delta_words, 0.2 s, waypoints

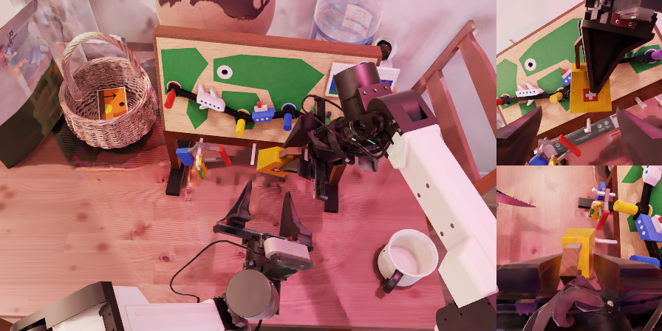R 82 602 380, -61 77 17, 7 -16 98, 32. L 53 616 321, 9 -11 99, 88 47 -2, 72. Camera 849, 3 85 52, 100 -3 0

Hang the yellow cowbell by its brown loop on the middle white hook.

R left 13 near 5 tipnear 3 tipleft 2 close 32 L right 1 down 3 away 10 tipaway 0 open 1
